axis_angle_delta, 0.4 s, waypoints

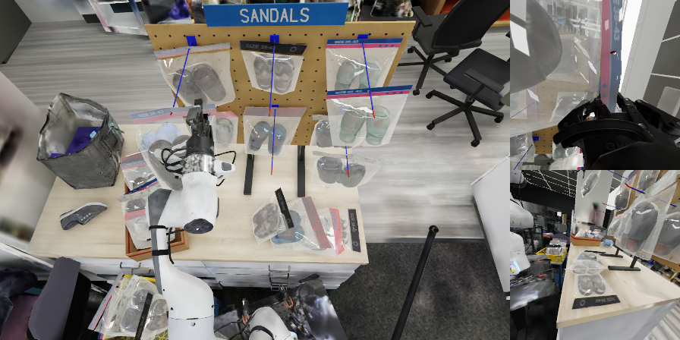R 611 -20 810, 95 -30 8, -3 16 99, 39. Camera 10 -1 1447, 48 -12 -87, -35 -94 -6

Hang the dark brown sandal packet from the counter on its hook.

position: 3.8 -1.9 -0.7; rotation: 0.98 -0.12 0.19 0.2; gripper: 0.0
